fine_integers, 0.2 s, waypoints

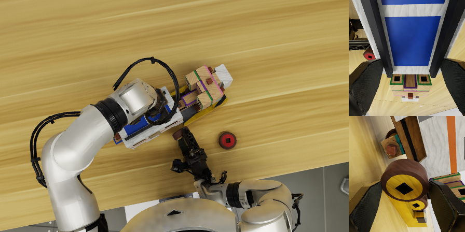R 232 -56 52, 96 25 -15, 21 -24 95, 52. L 300 -9 172, 8 -24 -97, 95 32 -1, 64. Camera 126 -11 894, 19 -4 -98, -18 -98 0
23220,-5556,5182,14302,13888,14905,5223,29972,-947,17174,17054,23827,-2243,6389

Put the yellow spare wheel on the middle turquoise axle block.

23234,-4992,4709,16035,13101,16132,1235,29953,-945,17197,17050,23831,-2248,2288
